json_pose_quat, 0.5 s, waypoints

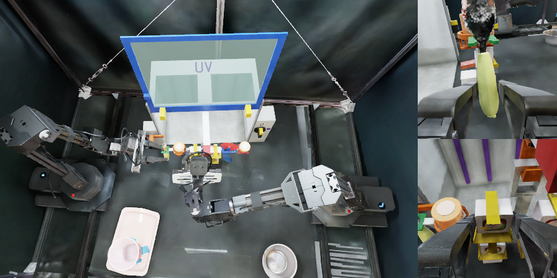R 94 51 198, 94 12 -31, 10 -99 -8, 37. L 106 166 125, -3 -98 -18, -100 4 -8, 22. Camera -192 -4 1000, 39 2 -92, 6 -100 1
{"right": {"position": [0.094, 0.051, 0.198], "rotation": [0.061, -0.810, -0.015, -0.584], "gripper": 0.037}, "left": {"position": [0.106, 0.166, 0.125], "rotation": [0.440, 0.512, -0.572, 0.466], "gripper": 0.022}}

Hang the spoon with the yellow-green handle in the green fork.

{"right": {"position": [0.089, 0.052, 0.199], "rotation": [0.064, -0.807, -0.017, -0.586], "gripper": 0.050}, "left": {"position": [0.104, 0.169, 0.128], "rotation": [0.441, 0.512, -0.571, 0.467], "gripper": 0.034}}
